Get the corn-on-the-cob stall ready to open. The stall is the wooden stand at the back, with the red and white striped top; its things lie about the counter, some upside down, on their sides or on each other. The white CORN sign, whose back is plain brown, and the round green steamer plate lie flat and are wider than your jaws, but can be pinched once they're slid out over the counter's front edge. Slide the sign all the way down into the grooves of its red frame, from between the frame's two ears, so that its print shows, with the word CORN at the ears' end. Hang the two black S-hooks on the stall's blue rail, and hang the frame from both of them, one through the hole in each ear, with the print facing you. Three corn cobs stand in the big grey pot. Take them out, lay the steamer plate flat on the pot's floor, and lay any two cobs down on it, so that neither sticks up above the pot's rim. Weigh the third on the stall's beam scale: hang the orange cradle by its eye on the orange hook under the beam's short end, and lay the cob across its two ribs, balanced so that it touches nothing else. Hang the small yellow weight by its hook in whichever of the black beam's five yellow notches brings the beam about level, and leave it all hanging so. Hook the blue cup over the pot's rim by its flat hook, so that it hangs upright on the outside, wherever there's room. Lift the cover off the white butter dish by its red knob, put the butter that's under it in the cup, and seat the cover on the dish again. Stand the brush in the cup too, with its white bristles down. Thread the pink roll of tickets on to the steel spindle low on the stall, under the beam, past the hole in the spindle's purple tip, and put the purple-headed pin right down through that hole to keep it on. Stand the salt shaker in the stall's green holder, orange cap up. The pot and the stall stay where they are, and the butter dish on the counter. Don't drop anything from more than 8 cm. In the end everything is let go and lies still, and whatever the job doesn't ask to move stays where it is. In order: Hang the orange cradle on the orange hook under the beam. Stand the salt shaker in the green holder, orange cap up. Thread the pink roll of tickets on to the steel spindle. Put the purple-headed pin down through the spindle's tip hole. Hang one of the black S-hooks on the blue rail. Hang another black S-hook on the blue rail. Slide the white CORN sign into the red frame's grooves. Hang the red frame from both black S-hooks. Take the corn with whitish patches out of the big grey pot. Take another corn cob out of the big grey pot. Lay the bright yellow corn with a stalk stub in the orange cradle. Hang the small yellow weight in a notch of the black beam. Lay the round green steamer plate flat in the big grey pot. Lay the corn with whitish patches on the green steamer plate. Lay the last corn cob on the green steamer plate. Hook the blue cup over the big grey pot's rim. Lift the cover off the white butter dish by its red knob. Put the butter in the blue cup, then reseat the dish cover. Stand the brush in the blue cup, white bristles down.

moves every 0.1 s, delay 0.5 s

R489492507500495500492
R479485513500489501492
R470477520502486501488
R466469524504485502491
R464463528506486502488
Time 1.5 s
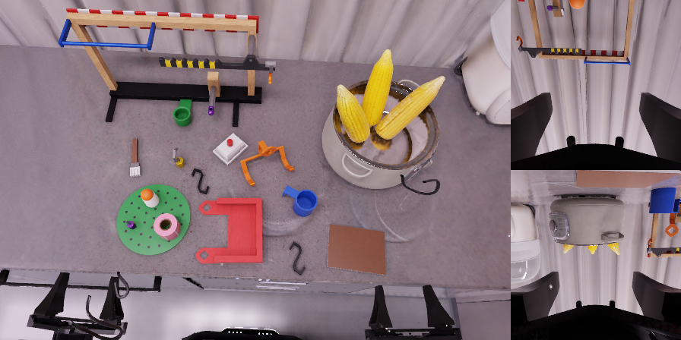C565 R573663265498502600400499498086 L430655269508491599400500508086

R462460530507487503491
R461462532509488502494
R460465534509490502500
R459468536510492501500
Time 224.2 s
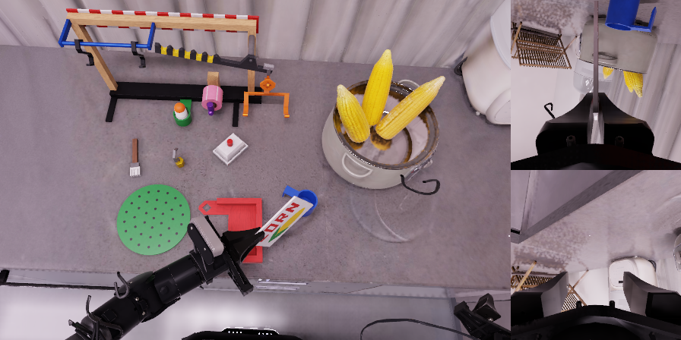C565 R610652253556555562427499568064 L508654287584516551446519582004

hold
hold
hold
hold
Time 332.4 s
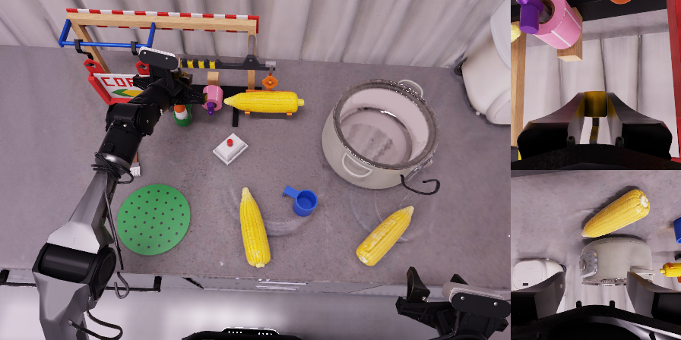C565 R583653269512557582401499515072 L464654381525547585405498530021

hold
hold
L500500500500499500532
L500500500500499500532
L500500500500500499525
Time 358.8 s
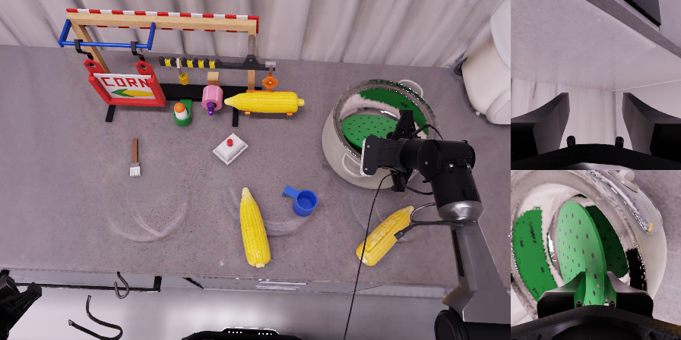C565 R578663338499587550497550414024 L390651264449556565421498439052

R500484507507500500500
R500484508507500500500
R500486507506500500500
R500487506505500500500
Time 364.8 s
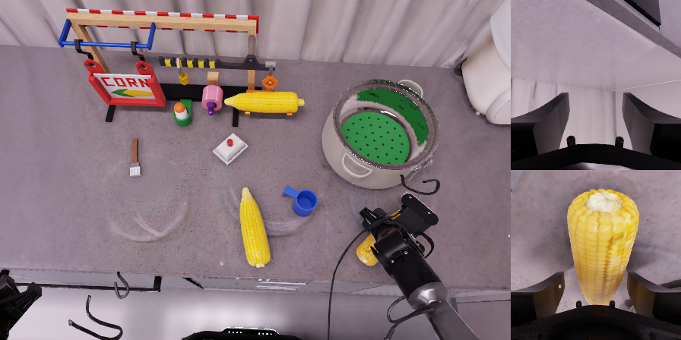C565 R582687295538586535431501573074 L390651264449556565421498439052

R499501502
R499501502
hold
hold
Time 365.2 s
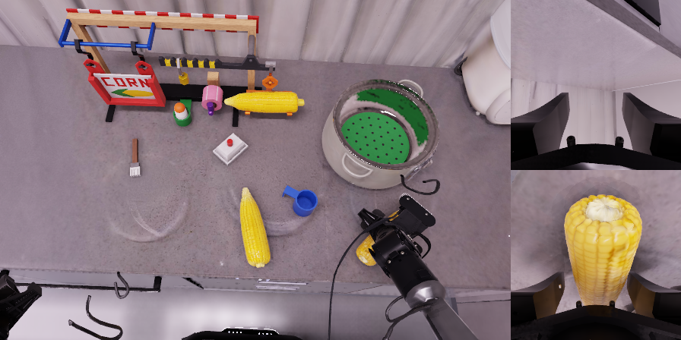C565 R582689295538585535431501573074 L390651264449556565421498439052

R500500501500500501460
R500500501500500501460
R500500500500501501460
R501500500500501501460
R501500500500501501460
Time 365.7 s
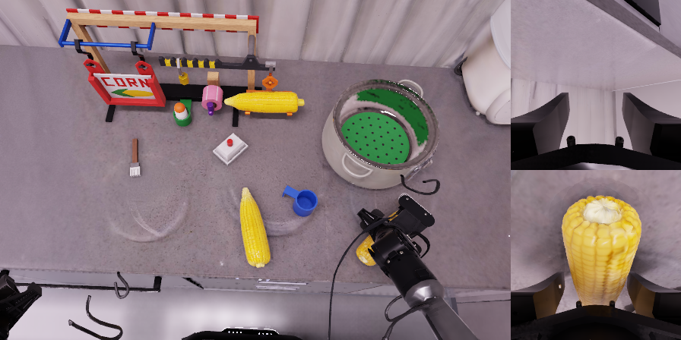C565 R582690296538585536431500572074 L390651264449556565421498439052

R501500500500500501460
hold
hold
hold
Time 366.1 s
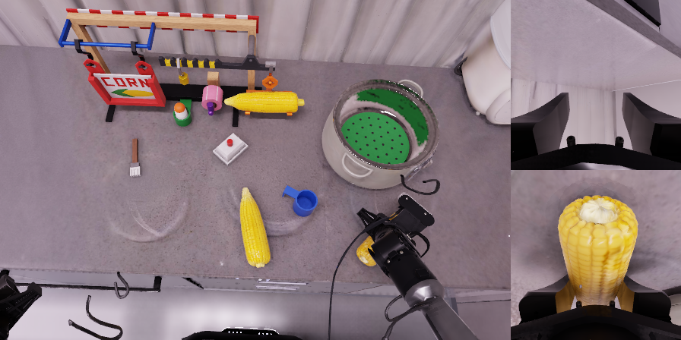C565 R582690296538585536431500572046 L390651264449556565421498439052

hold
R500494500
R500489501
R500483502
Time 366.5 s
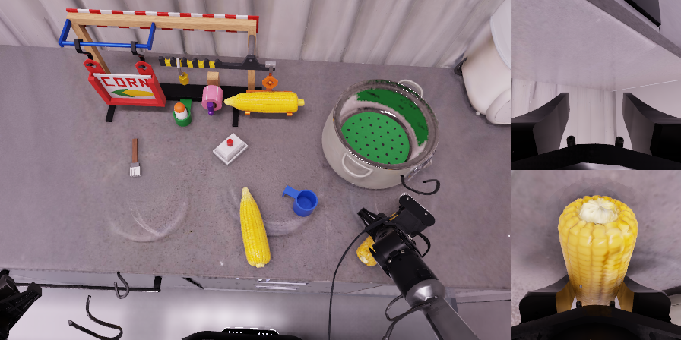C565 R582690296537586536431499573046 L390651264449556565421498439052

R499476503502500500490
R499468505504499500490
R499463506505499500490
R500456510507499500490
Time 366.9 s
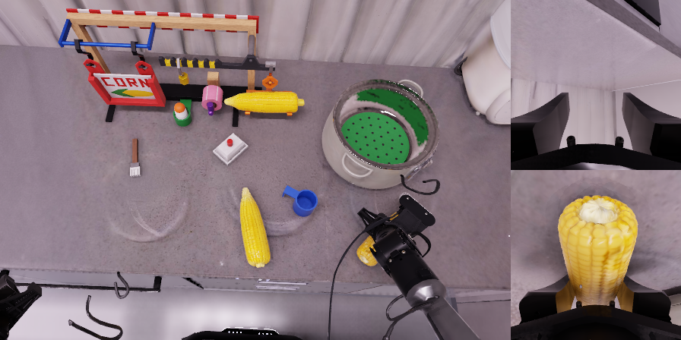C565 R582690296536586535431499572046 L390651264449556565421498439052

R501451512508499500490
R502440516511498500490
R503431517512497501490
R501427522514493500490
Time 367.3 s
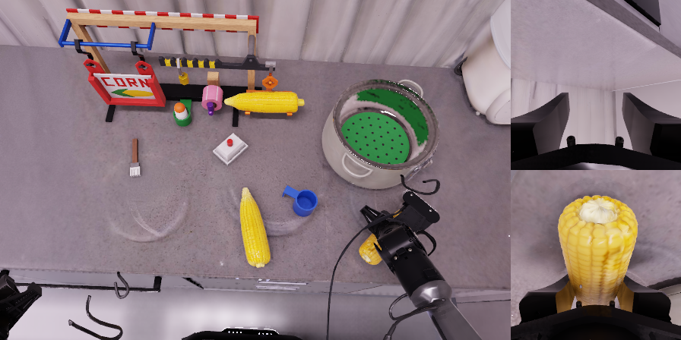C565 R582685296536586535431500572046 L390651264449556565421498439052

R499427526514490498490
R496435534514486495490
R494441541514483494490
R492450549513481492490
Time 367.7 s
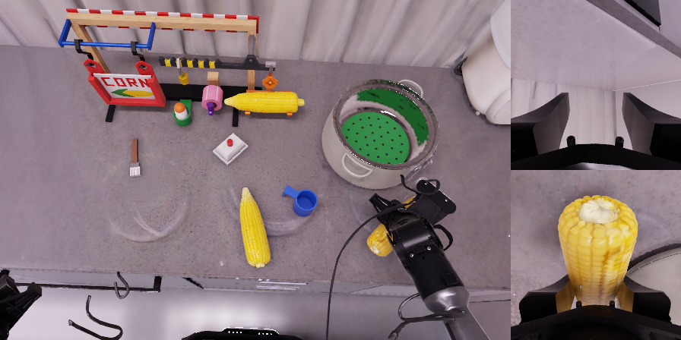C565 R583669300536584541431494572046 L390651264449556565421498439052

R489456555513479490490
R487455560515478488490
R487452562517478487490
R488448562519478486490
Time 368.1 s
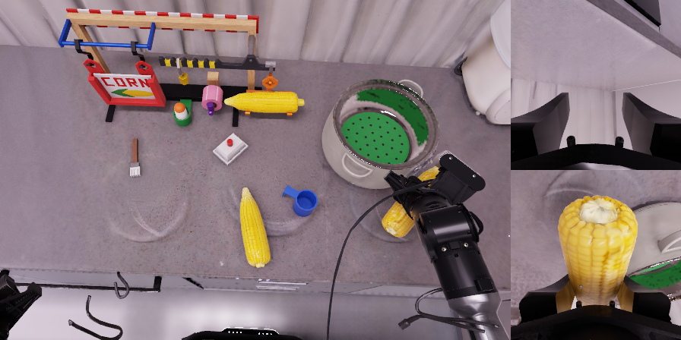C565 R584651309533578554423490562046 L390651264449556565421498439052

R488444561520478485490
R489442562522477483490
R490441563524477481490
R492452554524481483490
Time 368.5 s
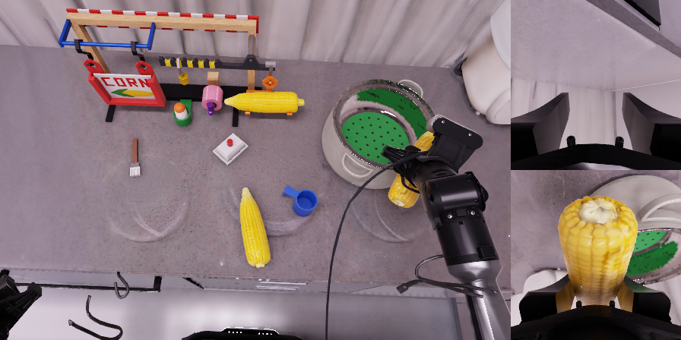C565 R583645326529572563410498544046 L390651264449556565421498439052

R493462545523484486490
R492470530520489492490
R493472519518491495490
R492466510517493498490
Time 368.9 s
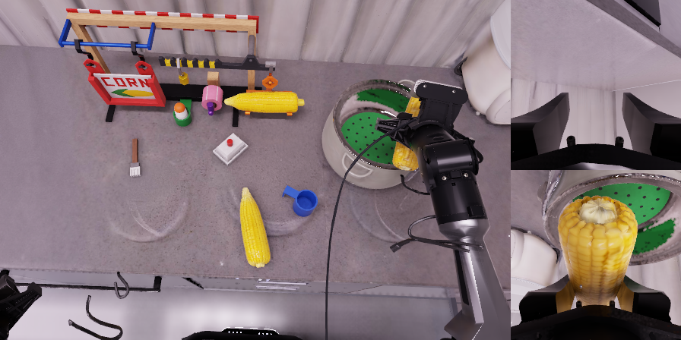C565 R583640343526564572404509526046 L390651264449556565421498439052

R491457506517495499490
R490450505517495500490
R490447504517496500490
R489448503517496501490
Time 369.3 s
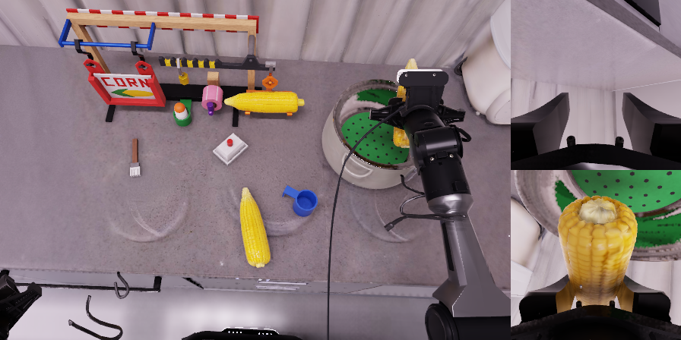C565 R584644356523556579403521513046 L390651264449556565421498439052

R489449503517496502490
R489454503515496501490
R490465502511496501490
R493479502507497500490
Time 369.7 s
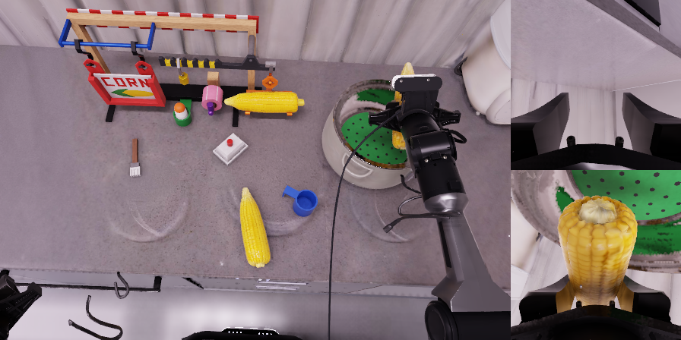C565 R585648357523556580403523511046 L390651264449556565421498439052

R496491502503499500490
R497499501
R498501501
R500502501
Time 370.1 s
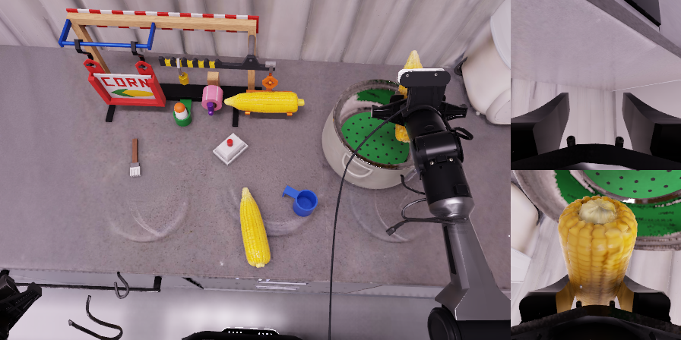C565 R584639358521547586403522512046 L390651264449556565421498439052

R501502501
R501502501
R500503500
R500503500
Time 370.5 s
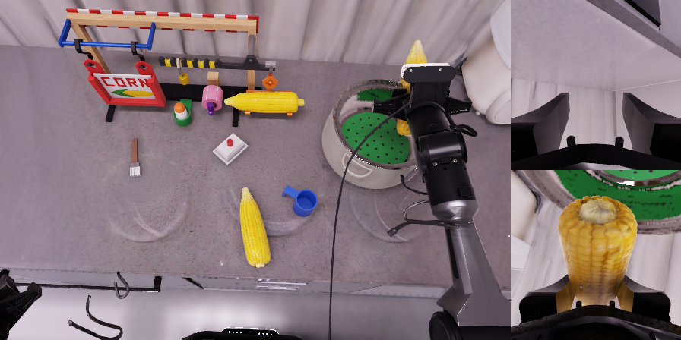C565 R583635359520543588403521511046 L390651264449556565421498439052

R500503500
R501503500
R501502500
hold
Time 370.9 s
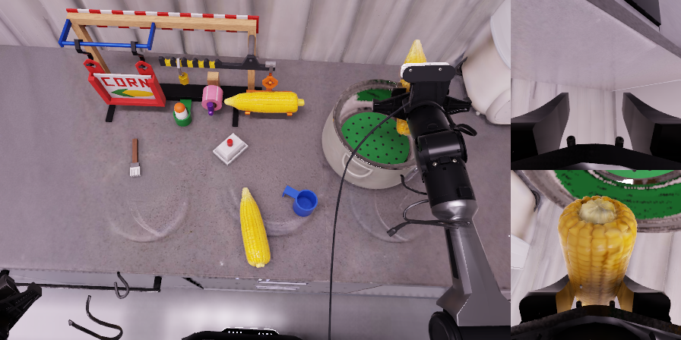C565 R583634359520543588403521512046 L390651264449556565421498439052

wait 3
R503515497495501500490
R506529495490503500490
R507541494486504499490
R507550494483504499490
R505547495486503499490
R503540496489501500490
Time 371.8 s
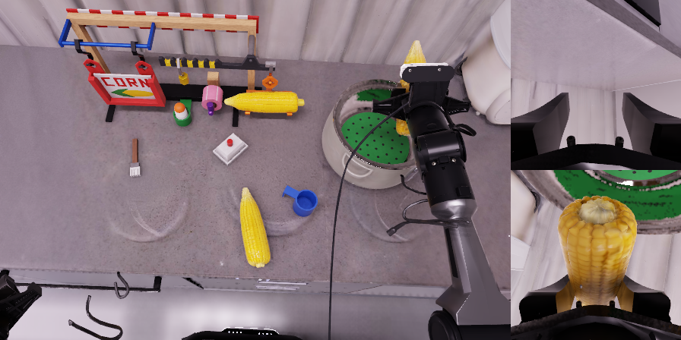C565 R583635359520544588403521512046 L390651264449556565421498439052

R501535497492501500490
R501533498493500500490
R500530499494500500490
R500527500494500500490
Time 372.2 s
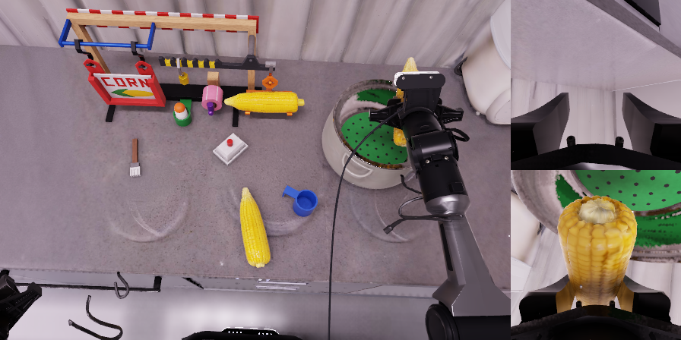C565 R585646357523555580404523512046 L390651264449556565421498439052

R500517499496500500490
R500509498
R500503498
R500502498
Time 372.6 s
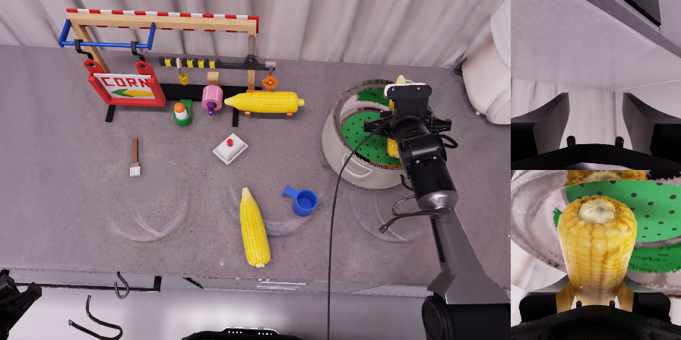C565 R585657356524562575404524511046 L390651264449556565421498439052

R500502498
R500502498
R500502498
R501502498
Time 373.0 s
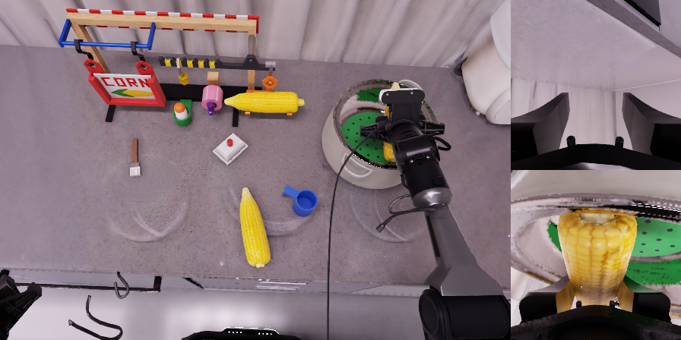C565 R585662356524565573404525510046 L390651264449556565421498439052

R501501498
hold
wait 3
R500502500499500500490
R500505500497500500490
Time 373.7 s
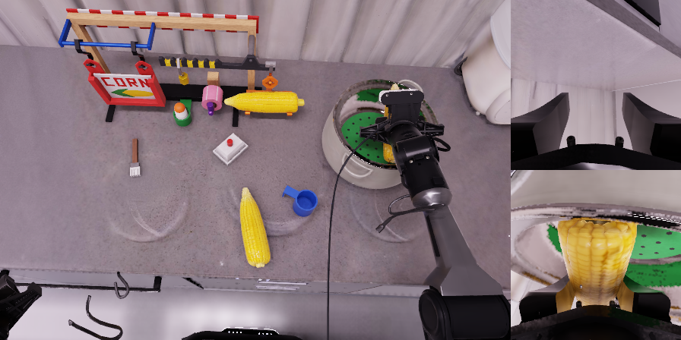C565 R585663356524565572404525509046 L390651264449556565421498439052

R500505499497500500490
R500507500495500500490
R500509501495500500490
R500508501495500500490
R501510500495500500490
R501510500495500500490
R501509501496500500490
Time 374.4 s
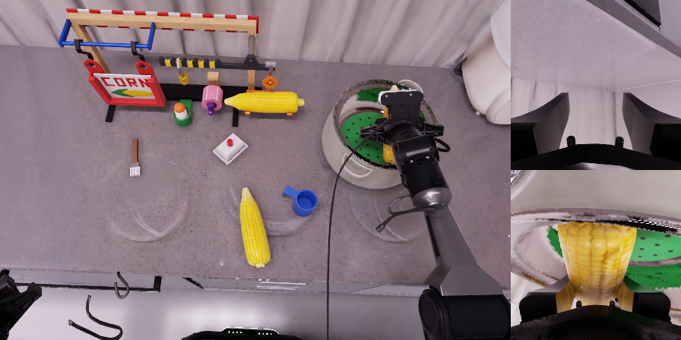C565 R585664355524567571404525509046 L390651264449556565421498439052

R501509501495500500490
R502510501494500499490
R502508500495500499490
R502510499495500500490
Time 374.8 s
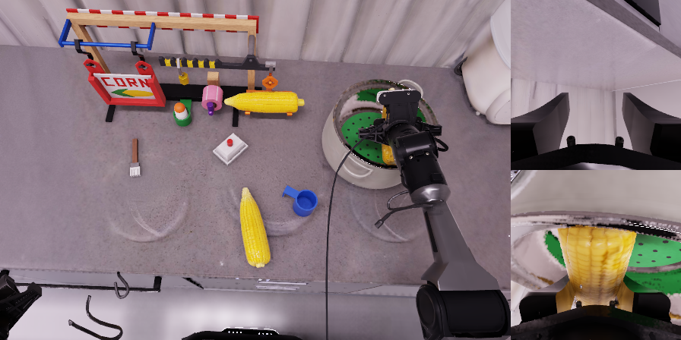C565 R585666355523570568403525508046 L390651264449556565421498439052

R502510499494500500490
R502508500495500500490
R503509499495501500490
R503510499494501500490
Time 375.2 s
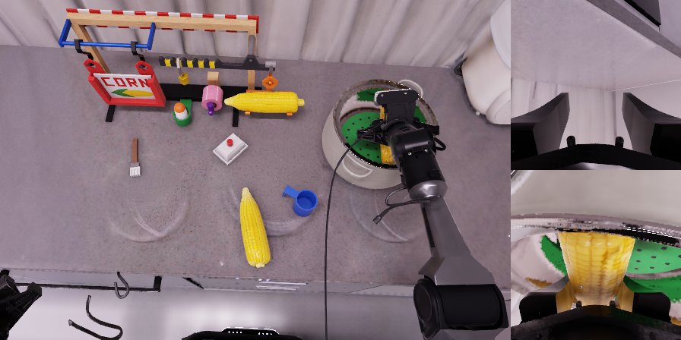C565 R585668355523573565403525506046 L390651264449556565421498439052

R503509499495501500490
R503510498494500500490
R503512499494500500490
R503510499495500500490
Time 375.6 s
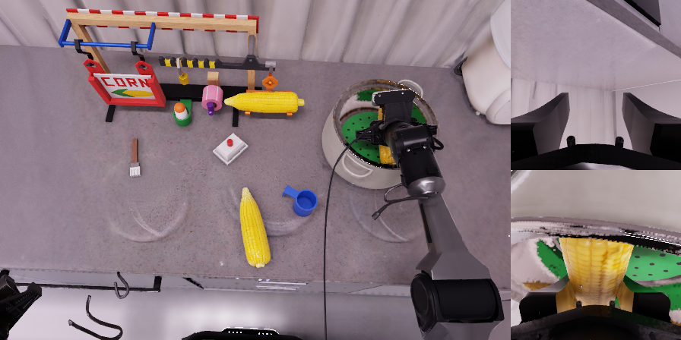C565 R584670355523576561403525504046 L390651264449556565421498439052

R504507499496501500490
R504505499
R504504499
R504504499
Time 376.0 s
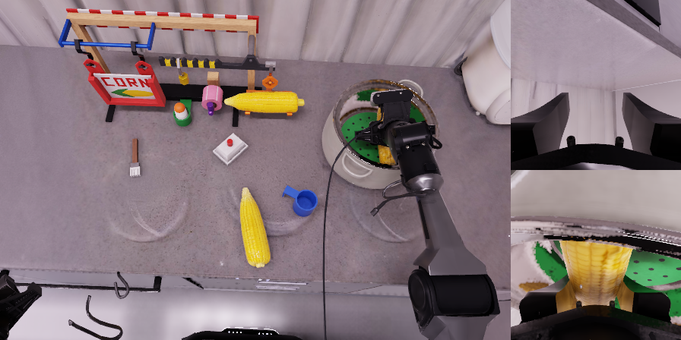C565 R584672355523578559403525503046 L390651264449556565421498439052

R504503498
R504503499
R503502499
R503501499
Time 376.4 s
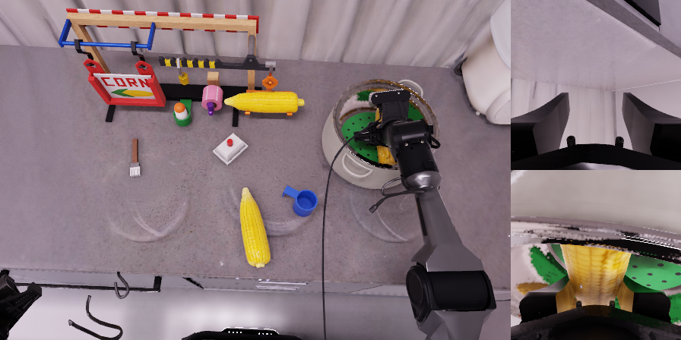C565 R584673355522579556403525503046 L390651264449556565421498439052

hold
hold
hold
hold
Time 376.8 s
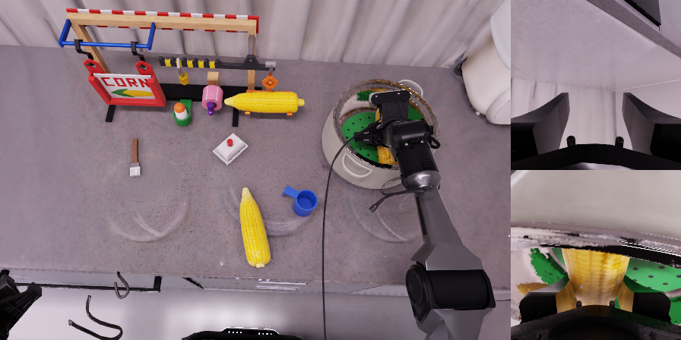C565 R585674355523580555403525503046 L390651264449556565421498439052

hold
R500499500500500500514
R499499500500500500512
R499499500500500500509
R499502499
R500505498
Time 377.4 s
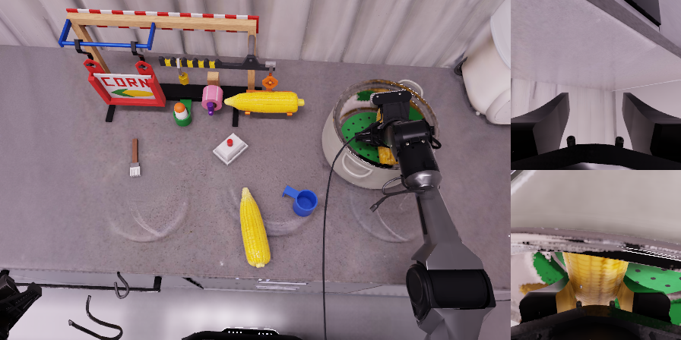C565 R585674355523580555403525503046 L390651264449556565421498439052

R499505498
R500505498
R500505498
R497499492
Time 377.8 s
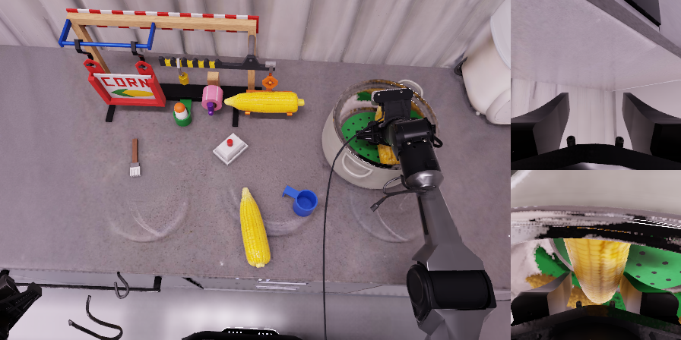C565 R585672356523579556403525503056 L390651264449556565421498439052

R495491486498500500500
R493482483
R491477482
R487474483500498500505
R484474484501497500505
R478473486503494500512
R473472488504492500510
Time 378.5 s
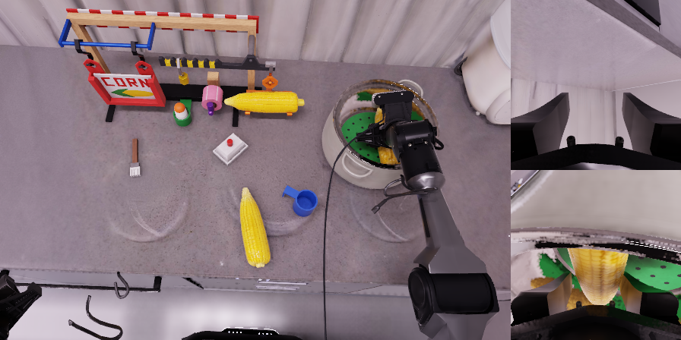C565 R585672353523580555403525503056 L390651264449556565421498439052

R468467487506489500510
R464462485507487500506
R454464481508486501500
R445467479508485503500
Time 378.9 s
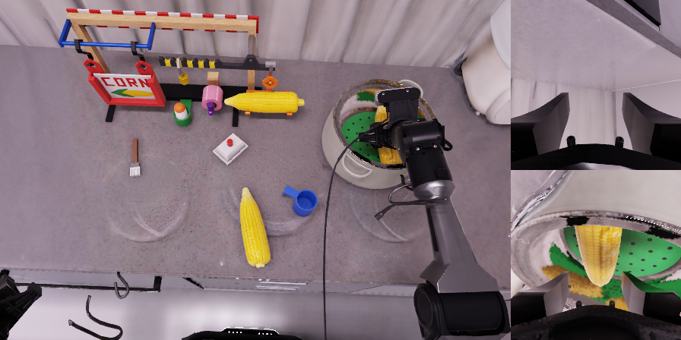C565 R582662348522579557403526502063 L390651264449556565421498439052

R436488479505487507500
R432507481502489511500
R432526481498492513500
R433536481495495515500
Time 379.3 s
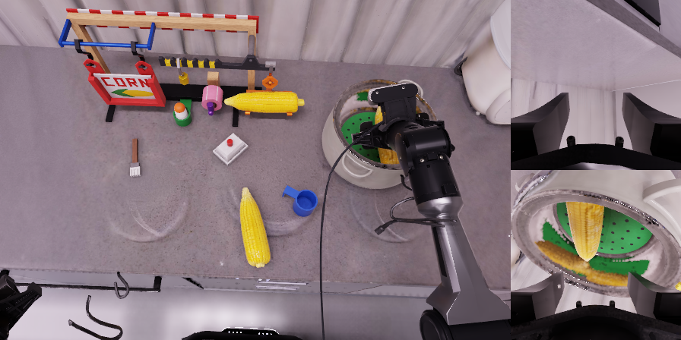C565 R573649344516575565404526493075 L390651264449556565421498439052

R436539479493496515500
R439538477493497515500
R441538472492498515500
R443538468492499514500
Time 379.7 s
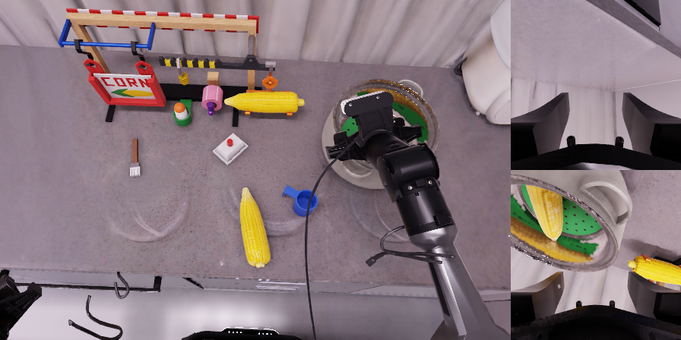C565 R551645335500572569404519480075 L390651264449556565421498439052

R445539463491499514500
R447539460490499513500
R452539459489500512500
R456538458489500511500
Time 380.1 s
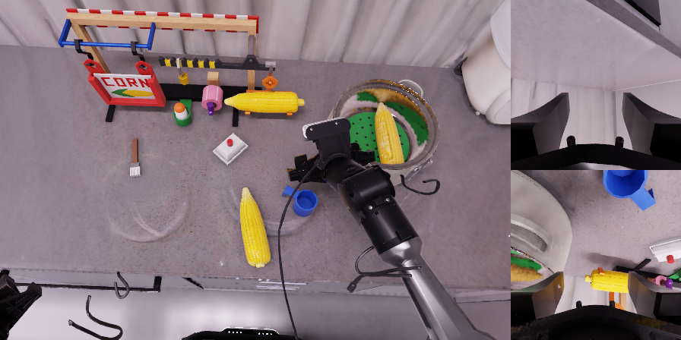C565 R532657326487577563403504476075 L390651264449556565421498439052

R463532460490501510500
R468527462491501510500
R475521468492501508500
R479517474493501507500
